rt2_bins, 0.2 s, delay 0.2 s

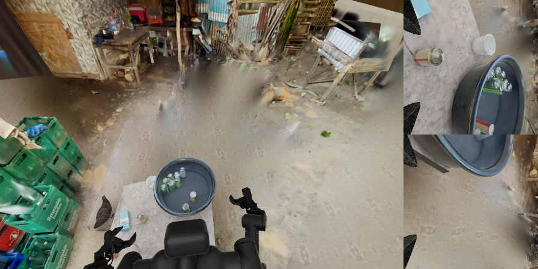R 481 -339 198, 78 21 -59, 26 -97 0, 95. L 292 399 202, 75 -33 -58, -40 -92 1, 95. Camera -64 -55 1442, 68 -4 -73, -8 -100 -1

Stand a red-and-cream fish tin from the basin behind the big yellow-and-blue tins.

0 128 128 128 128 128 128 0 152 92 127 133 136 120 15
